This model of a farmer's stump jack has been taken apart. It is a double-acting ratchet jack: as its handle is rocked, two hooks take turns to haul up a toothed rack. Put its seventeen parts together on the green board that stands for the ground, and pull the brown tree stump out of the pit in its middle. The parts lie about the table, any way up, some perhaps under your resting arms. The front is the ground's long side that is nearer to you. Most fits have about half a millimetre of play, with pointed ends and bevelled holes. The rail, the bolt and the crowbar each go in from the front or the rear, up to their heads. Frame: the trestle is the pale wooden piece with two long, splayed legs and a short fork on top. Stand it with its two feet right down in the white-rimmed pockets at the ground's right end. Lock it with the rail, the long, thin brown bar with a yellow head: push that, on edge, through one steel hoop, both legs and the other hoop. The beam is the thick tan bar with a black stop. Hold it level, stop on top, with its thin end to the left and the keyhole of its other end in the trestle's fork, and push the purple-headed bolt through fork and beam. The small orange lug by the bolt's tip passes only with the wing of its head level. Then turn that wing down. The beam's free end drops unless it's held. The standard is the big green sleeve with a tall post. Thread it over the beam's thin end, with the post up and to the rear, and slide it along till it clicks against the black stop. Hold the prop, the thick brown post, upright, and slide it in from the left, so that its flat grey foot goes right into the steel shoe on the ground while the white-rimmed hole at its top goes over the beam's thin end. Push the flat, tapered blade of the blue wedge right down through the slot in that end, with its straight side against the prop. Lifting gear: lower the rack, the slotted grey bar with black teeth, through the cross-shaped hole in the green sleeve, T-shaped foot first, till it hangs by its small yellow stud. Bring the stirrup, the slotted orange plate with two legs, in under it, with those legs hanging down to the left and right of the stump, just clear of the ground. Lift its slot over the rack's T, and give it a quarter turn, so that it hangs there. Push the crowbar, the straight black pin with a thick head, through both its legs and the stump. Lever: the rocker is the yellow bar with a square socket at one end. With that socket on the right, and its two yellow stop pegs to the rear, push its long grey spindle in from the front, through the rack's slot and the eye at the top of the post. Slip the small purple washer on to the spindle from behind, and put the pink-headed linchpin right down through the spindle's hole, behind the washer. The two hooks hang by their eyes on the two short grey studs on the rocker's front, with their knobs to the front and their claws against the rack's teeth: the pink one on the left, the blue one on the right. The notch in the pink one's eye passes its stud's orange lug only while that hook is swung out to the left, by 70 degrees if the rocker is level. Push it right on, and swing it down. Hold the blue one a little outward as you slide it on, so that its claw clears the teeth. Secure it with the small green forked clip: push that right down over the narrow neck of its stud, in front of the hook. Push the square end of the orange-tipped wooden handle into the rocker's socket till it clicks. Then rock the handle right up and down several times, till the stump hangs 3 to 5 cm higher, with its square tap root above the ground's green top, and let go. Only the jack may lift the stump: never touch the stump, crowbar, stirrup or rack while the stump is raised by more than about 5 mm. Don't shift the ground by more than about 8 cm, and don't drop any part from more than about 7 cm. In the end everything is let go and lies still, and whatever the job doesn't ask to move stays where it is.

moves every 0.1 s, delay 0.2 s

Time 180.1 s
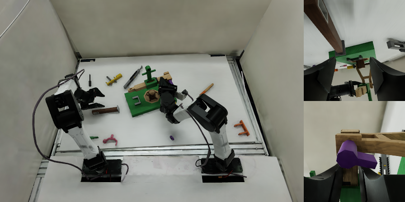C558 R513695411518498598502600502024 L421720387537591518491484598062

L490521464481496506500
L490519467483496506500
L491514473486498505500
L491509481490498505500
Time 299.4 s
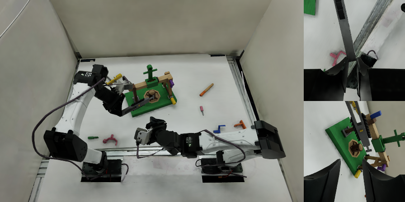C558 R487684336430531564520422560038 L457682349554584498553464424015

R454498493503490499500 L486513483489496504490
R461501499503493499500 L499515479487497505490
R473502504503495500500 L510516477486499505490
R482502508503498501500 L518515476486500504490
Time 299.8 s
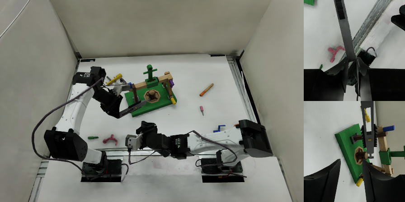C558 R477688334427535559510421560038 L454685347552585496557462428015

R485500510502499502500 L520513479488500504490
R489496507502499503500 L512509485490498503490
R491493504502499503500 L510507487492499503490
R492490500502499503500 L509505488493500502490
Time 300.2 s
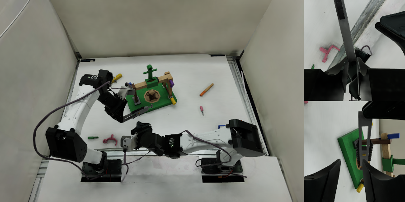C558 R474692336428537558507420560038 L460689343549586489557458430015

R493490500502499503500 L510505487493501502490
R493491500502499503500 L510506487493502502490
R495494500502499502500 L508506487493501502490
R495495500502499502500 L508506488493501502490
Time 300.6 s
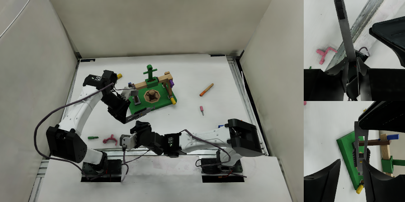C558 R473691336427536558508420560038 L462689342549586488557458430015

R496496500 L508506488493501503490
R497497499 L506506489493501503490
R499498499 L503506490493501503490
L500506491493500503490
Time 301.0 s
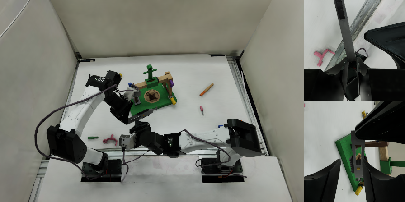C558 R472690336426534558509420559038 L465689341549586487556458429015

L498505492494500502490
L498504492494500502490
L498504492494500502490
L499504491494500502490
